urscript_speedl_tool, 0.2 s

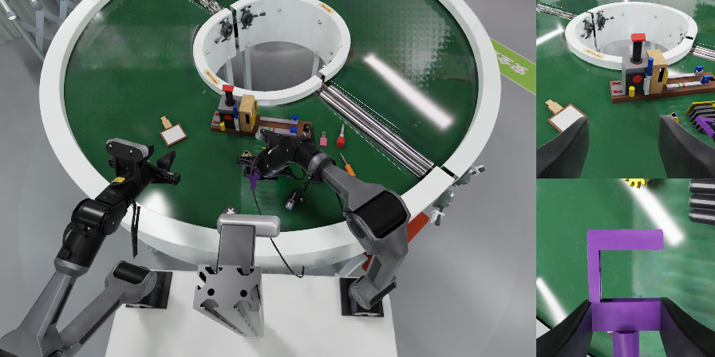R -35 815 451, -47 87 15, 88 48 1, 47. L -249 639 409, 28 38 88, 96 -2 -29, 51. Camera 921, 1 88 47, 100 -1 0

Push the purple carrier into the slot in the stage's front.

speedl(in_tool([0.025, -0.005, -0.011, 0.07, 0.05, 0.35]), a=5) # right
rq_move(243) # right
speedl(in_tool([0.016, -0.001, 0.005, 0.05, -0.03, 0.27]), a=5) # left
rq_move(123) # left
